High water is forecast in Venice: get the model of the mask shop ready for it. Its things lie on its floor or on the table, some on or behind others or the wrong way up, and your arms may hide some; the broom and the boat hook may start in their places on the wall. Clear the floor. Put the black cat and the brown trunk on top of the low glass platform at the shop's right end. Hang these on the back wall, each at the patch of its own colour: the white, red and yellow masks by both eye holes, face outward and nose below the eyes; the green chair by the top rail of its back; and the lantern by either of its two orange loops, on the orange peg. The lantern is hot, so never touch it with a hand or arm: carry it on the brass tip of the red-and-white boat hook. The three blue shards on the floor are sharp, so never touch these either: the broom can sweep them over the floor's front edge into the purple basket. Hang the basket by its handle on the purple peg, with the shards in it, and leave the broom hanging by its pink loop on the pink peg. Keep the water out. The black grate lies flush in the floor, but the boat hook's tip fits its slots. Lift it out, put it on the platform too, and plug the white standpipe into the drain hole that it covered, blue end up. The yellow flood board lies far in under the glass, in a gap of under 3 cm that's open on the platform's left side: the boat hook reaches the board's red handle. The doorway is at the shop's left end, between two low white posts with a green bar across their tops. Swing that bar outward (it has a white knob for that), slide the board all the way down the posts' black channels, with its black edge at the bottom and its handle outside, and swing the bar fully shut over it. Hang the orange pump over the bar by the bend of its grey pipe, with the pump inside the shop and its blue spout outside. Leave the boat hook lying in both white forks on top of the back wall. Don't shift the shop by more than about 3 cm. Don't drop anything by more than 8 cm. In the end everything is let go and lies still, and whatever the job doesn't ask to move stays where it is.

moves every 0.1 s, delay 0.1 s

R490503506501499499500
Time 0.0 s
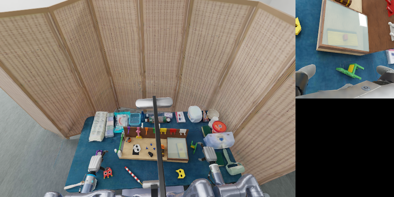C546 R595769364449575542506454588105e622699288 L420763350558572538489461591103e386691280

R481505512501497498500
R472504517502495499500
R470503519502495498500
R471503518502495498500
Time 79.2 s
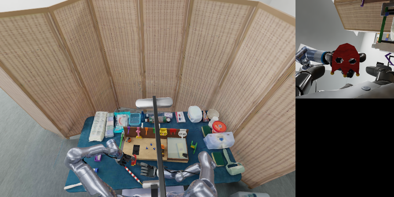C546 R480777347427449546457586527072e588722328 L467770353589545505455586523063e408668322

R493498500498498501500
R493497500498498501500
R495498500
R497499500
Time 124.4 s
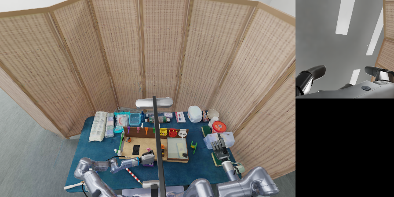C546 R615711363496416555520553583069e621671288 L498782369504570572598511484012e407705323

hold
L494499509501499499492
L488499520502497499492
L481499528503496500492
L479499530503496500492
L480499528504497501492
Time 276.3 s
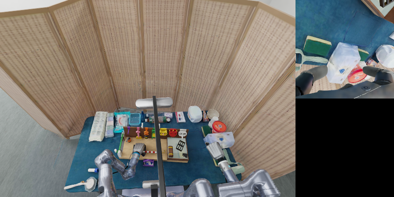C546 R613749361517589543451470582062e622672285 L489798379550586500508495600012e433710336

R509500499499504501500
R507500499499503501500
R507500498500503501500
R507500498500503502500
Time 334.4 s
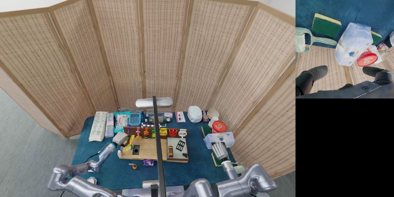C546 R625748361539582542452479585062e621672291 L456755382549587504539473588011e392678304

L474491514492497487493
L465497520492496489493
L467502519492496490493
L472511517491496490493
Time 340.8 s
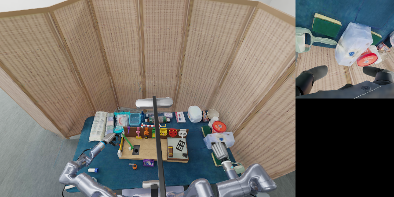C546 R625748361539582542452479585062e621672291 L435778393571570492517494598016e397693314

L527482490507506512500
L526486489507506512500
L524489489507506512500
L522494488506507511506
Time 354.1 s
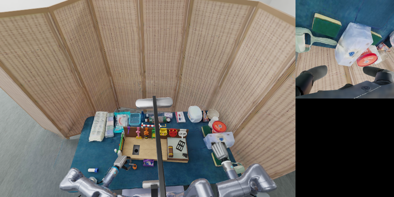C546 R625748361539582542452479585063e621672291 L460793351571570494509500600026e396705309

L500500500501500501474
L500499500500500500494
L500499500500500500494
L501499500500500500494
hold
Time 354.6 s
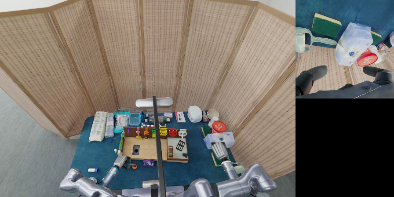C546 R625748361539582542452479585063e621672291 L460793352570571494509500600010e396705309

hold
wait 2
L500493500
L500486500
L497478506500500501494
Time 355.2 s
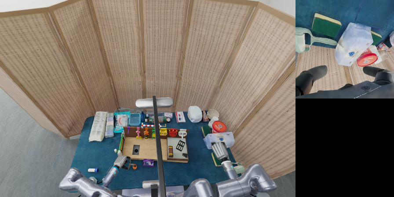C546 R625748361539582542452479585063e621672291 L460791351570571494509500600010e395702309

L494474512499500502494
L488472527499501504494
L483472538499501504494
L481477539500501503494
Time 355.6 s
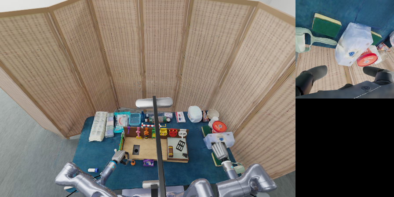C546 R625748361539582542452479585063e621672291 L456781359568573492509502600010e395689312

L481485533
L482488530
L488491521
L486495522
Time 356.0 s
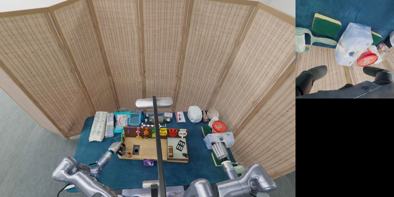C546 R625748361539582542452479585063e621672291 L449774372567573492509503600010e398678314

L483497527501500499494
L479496533
L485498522
L488502518501500500494
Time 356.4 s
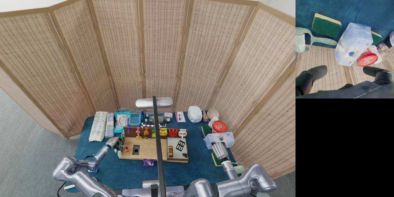C546 R625748361539582542452479585063e621672291 L443772382568573493509502600010e398677314

L489505518501499498494
L486506518
L489504514501500500494
L492503511
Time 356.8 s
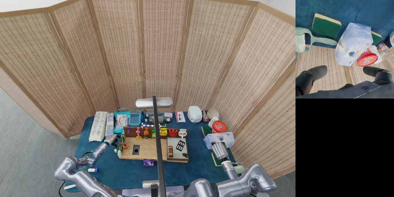C546 R625748361539582542452479585063e621672291 L439773388570571494508501600010e398680315

L494504509
L496505507
L496506505
L495506504
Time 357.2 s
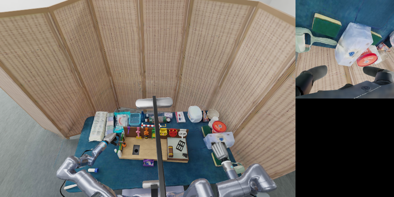C546 R625748361539582542452479585063e621672291 L437774391570571495508499600010e399682316

L495506505500500500494
L495505505
L496504504
L498502502
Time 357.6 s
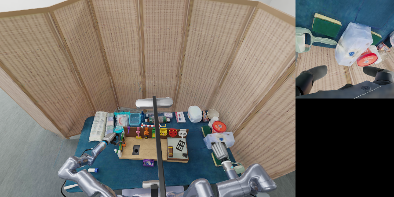C546 R625748361539582542452479585063e621672291 L436776393571571495508500600010e399685317

hold
hold
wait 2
L499505500
L499509500498499500494
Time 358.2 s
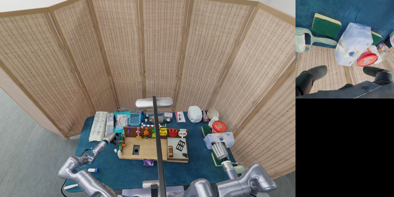C546 R625748361539582542452479585063e621672291 L436776394570571495508499600010e399685318

L499510500
L499509500
L499507501
L498507500
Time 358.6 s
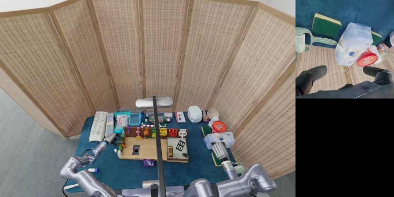C546 R625748361539582542452479585063e621672291 L436780394571571494507501600010e400688318

L498507500
L499507500
L499504500
hold
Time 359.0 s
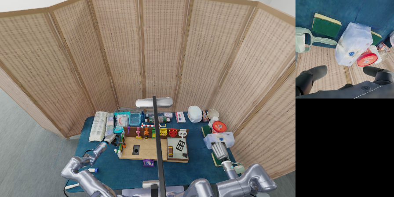C546 R625748361539582542452479585063e621672291 L436782394571571494507501600010e400690319

hold
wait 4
L500501500500500500516
L500500500500500500516
L500500499500500500511
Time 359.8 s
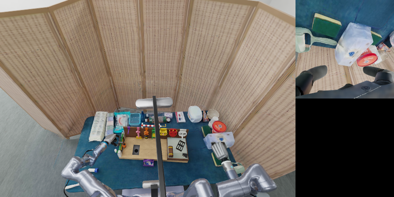C546 R625748361539582542452479585063e621672291 L435783394571571494507501600012e400691319

hold
hold
hold
L493492501
L485484502
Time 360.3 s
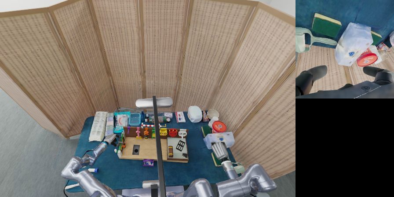C546 R625748361539582542452479585063e621672291 L435782394571570494507501600015e400690318

L476484502502501505500
L473487501503502509500
L471498495503503510500
L469508489503504511500
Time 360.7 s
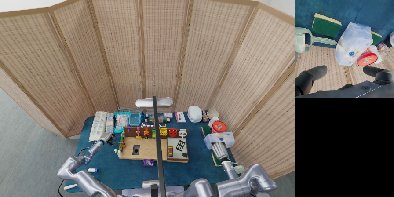C546 R625748361539582542452479585063e621672291 L426777393565576494509499600015e399685317

L469512487503503511500
L471513487504502512500
L472514485504502512500
L476513484503501510500
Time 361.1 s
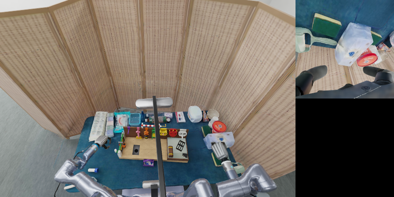C546 R625748361539582542452479585063e621672291 L413782388550587495515497599015e396686313

L477512483504501512507
L477513480505501514507
L485508485503500509500
L488506484503499509508
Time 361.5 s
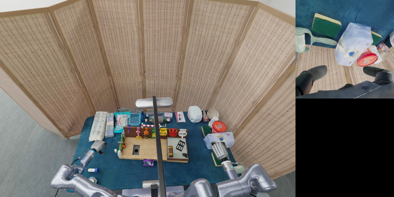C546 R625748361539582542452479585064e621672291 L403788380531595499518495598019e393687307

L484506482505499515508
L486507477505498516511
L490504478505498516509
L495503478504497515510
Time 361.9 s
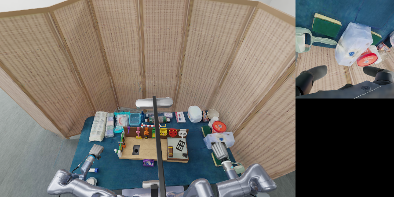C546 R625748361539582542452479585064e621672291 L396790372506600505520494598028e390688302

L499503478503497515508
L502503479503497515510
L503504479503496515508
L505505479503496515508
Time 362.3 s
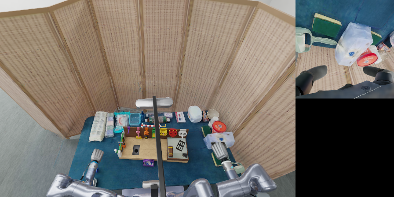C546 R625748361539582542452479585064e621672291 L394791363479597509518495598037e389694299

L507505479503496516506
L507507480503496516505
L509508480502495515500
L508509481502495516500
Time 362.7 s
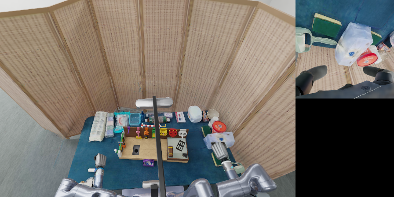C546 R625748361539582542452479585064e621672291 L396792356456589511516496599040e391706297

L508511482502496516500
L505513484501496517500
L504513486501496516500
L503510491501497510500
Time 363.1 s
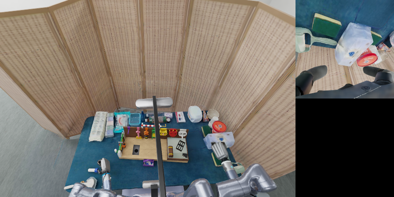C546 R625748361539582542452479585064e621672291 L398795349434574509511498599041e399724295

L499509494501498508500
L495508496501498509500
L496509495500498508500
L498506497500499506500
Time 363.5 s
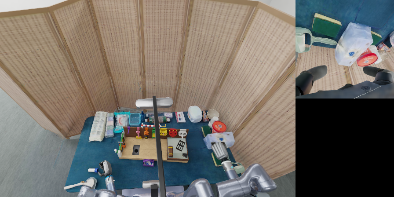C546 R625748361539582542452479585064e621672291 L398800346423563507508499600041e407734294

L497504498500499504500
L495504499500499504500
L494505499500499505500
L495506499500499504500
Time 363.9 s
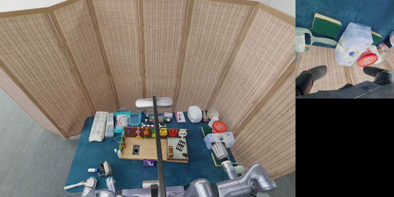C546 R625748361539582542452479585064e621672291 L396801346418558506507499600041e410737293

L497504499
L498501500
L499500500
hold
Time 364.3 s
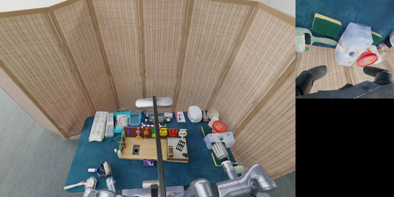C546 R625748361539582542452479585064e621672291 L396802346417555505506500600041e411738293

hold
L495504500
L491507501
L490506501
L492505500
L495503500
